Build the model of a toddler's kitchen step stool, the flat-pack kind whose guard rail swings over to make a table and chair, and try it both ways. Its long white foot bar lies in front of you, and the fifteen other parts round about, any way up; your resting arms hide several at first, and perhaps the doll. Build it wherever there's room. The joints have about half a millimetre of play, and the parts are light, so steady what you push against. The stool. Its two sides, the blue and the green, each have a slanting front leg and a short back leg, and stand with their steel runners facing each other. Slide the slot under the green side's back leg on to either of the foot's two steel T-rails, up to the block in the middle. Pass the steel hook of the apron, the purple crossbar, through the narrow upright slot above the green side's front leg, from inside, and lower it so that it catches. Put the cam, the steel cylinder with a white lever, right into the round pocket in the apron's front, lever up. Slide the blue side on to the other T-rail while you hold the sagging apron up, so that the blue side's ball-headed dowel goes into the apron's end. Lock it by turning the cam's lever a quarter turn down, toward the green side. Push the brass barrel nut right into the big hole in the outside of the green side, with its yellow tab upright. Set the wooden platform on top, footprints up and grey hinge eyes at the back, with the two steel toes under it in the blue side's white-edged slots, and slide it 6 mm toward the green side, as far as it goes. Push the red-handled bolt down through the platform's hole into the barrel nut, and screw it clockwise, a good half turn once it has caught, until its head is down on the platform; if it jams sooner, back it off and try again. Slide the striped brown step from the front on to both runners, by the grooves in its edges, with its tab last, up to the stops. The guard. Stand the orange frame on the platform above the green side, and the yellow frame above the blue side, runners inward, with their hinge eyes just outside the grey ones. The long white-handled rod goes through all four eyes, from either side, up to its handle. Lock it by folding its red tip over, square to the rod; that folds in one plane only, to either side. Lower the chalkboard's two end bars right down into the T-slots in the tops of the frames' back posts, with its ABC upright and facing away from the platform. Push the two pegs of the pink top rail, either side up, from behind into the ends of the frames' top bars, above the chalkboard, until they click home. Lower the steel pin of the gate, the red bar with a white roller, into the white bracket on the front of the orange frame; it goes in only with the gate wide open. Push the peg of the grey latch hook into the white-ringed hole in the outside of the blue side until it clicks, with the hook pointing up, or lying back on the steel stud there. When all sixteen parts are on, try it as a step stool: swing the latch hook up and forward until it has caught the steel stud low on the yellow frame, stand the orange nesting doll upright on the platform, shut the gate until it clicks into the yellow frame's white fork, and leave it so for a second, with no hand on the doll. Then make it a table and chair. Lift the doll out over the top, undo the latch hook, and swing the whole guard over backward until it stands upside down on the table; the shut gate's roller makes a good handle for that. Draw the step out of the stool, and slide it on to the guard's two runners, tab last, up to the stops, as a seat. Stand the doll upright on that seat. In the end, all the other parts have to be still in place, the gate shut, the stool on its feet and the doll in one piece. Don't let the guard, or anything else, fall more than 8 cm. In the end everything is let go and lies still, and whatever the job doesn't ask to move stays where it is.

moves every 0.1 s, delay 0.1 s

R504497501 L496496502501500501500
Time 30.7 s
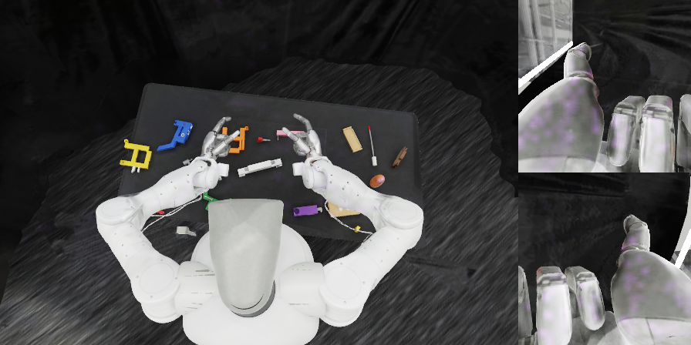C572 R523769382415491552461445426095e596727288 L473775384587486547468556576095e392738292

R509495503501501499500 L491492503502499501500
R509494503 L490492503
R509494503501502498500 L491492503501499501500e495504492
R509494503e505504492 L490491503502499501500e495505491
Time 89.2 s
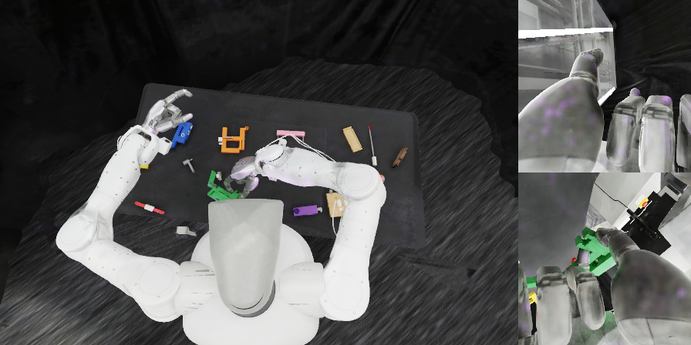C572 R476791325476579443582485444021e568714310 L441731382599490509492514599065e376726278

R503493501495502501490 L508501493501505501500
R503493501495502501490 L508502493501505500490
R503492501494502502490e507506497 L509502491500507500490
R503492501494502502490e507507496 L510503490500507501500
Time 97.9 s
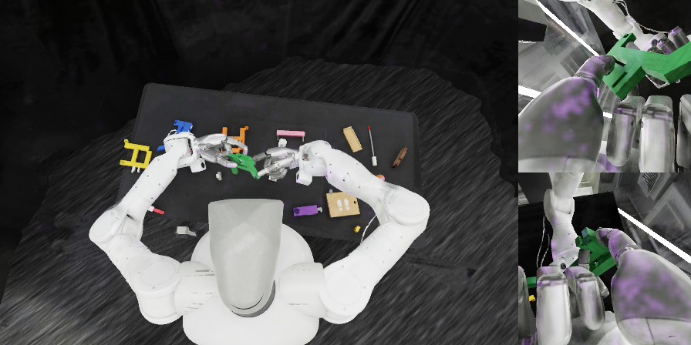C572 R495744332430474434564435458021e595719292 L481744342577500436563514576031e389744284

L502499500500500500494
L501499500
L501499500500500500477
L500499501500499500479
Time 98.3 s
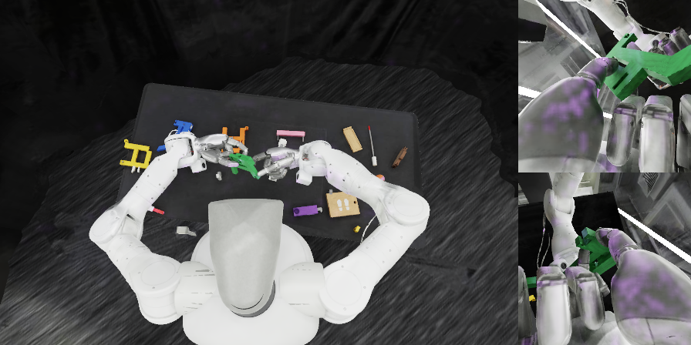C572 R495744332430474434564435458021e595719292 L481743342577501436563514576021e389744284

L500499501500499499484
L500499500500500499485
L500499500500500500485
hold
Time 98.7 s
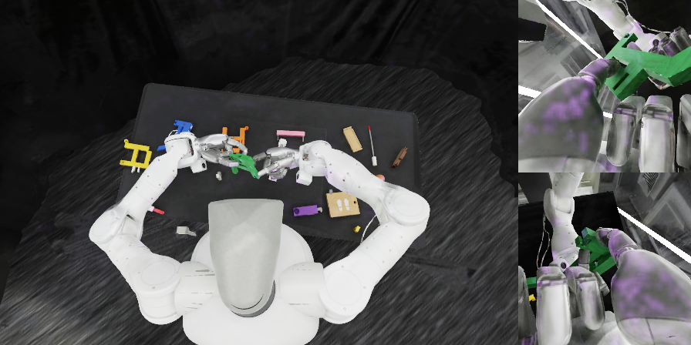C572 R495744332430474434564435458021e595719292 L481743342577500436563514576018e389744284

hold
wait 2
R500500500500500500514
R500500500500500500511
R500500500500500500510
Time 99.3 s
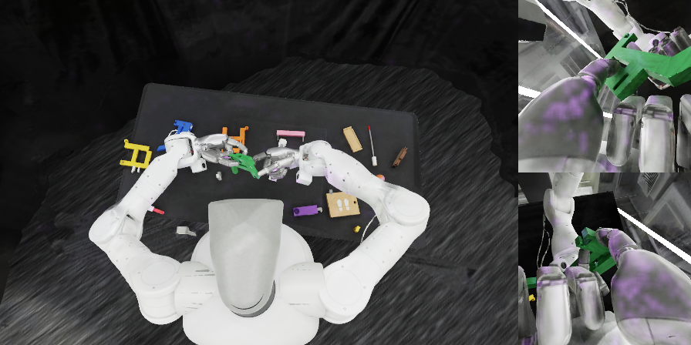C572 R495744332430473434564435458024e595719292 L481743342577500436563514577018e389744284

hold
hold
hold
R501501500500500500519
R503501499500500500519
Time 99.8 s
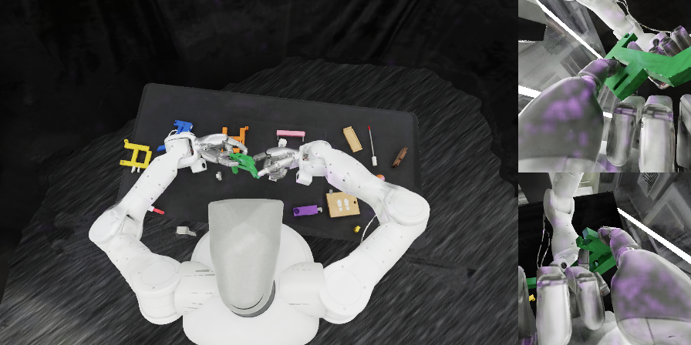C572 R495744332430473434564435458031e595719292 L481743342577500437563514577018e389744284

R503501499500500500510
R503502499
R502501500
hold
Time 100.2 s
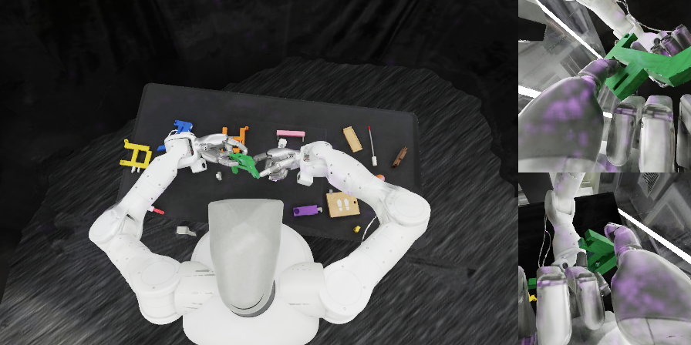C572 R496745331430474434564435458044e596719292 L481743342577500437563514577018e389744284

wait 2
R502501502
R504501504
R505502505
R505502505
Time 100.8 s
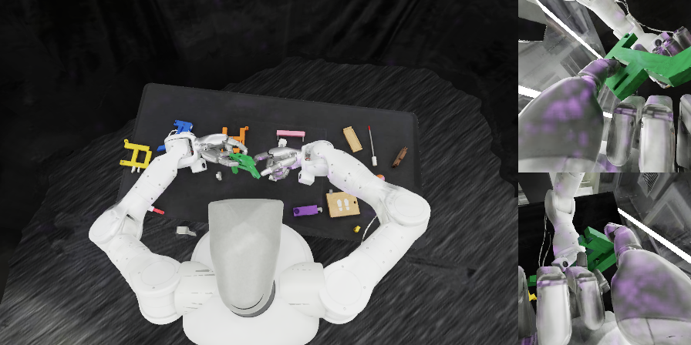C572 R497745332430473434564435458044e595719292 L481743342577500437563514577018e389744284

R505502504
R504502504
R503502504
R502501503
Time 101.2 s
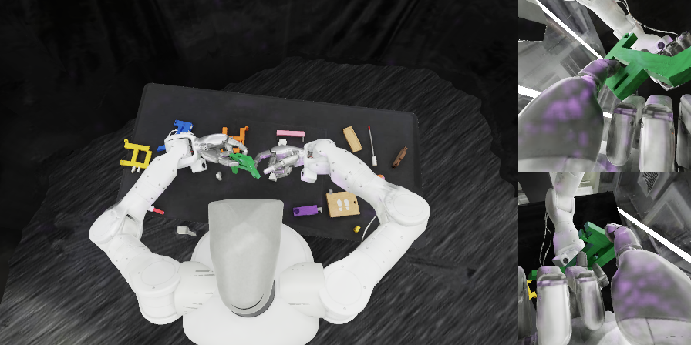C572 R499746334430474434564435458044e595719292 L481743342577500436563514577018e389744284

R503501502
R503501503
R503501503
R502501502
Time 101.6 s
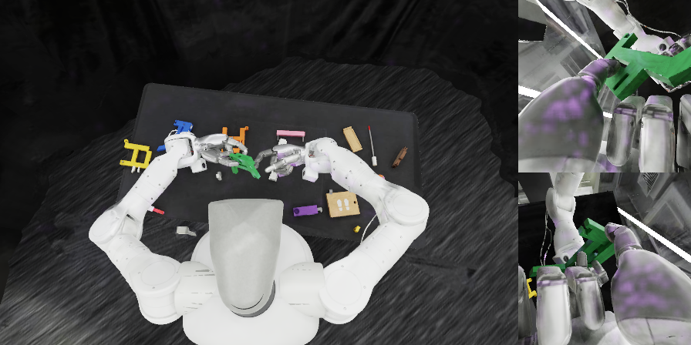C572 R500747335430474434564435458044e595719292 L481743342577500436563514577018e389744284

R502501502
R502501502
R502501503
R503501503
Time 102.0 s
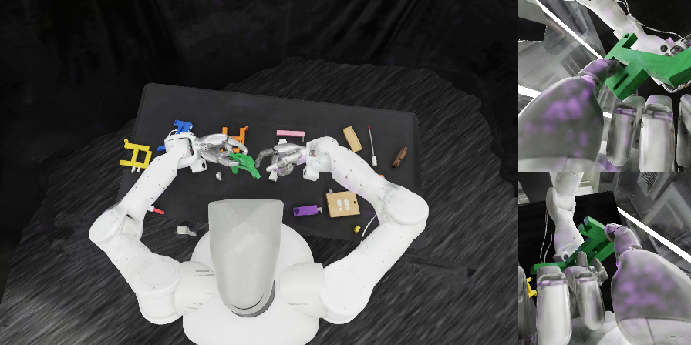C572 R501747336430474434564435458044e595719292 L481743342577500436563514577018e389744284

R503501502
hold
R501500502
R502500502
